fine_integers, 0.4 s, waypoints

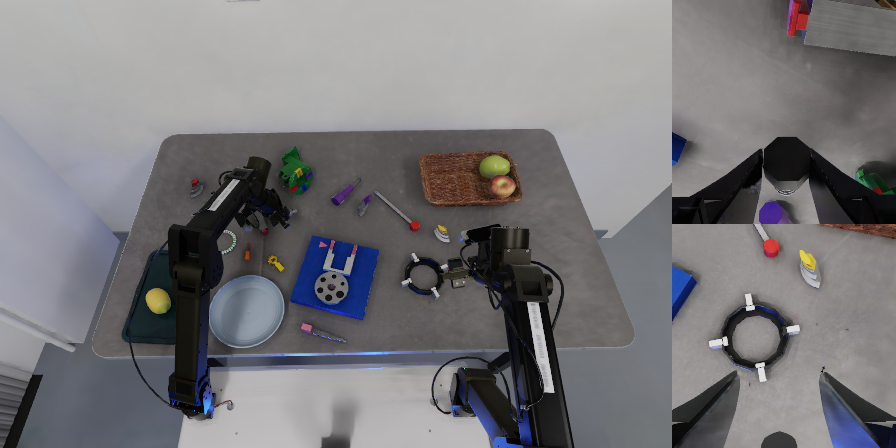R 248 -303 220, 55 9 -83, 18 -98 2, 49. L 504 137 57, 21 -33 -92, 84 54 0, 27. Camera -121 -34 986, 53 2 -85, -1 -100 -3
24751,-30335,21959,-29567,-2694,-9077,4878,50386,13656,5748,13296,24392,-2675,2664

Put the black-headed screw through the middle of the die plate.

24746,-30344,21966,-29568,-2702,-9091,4914,44549,9169,7003,17918,23833,590,0
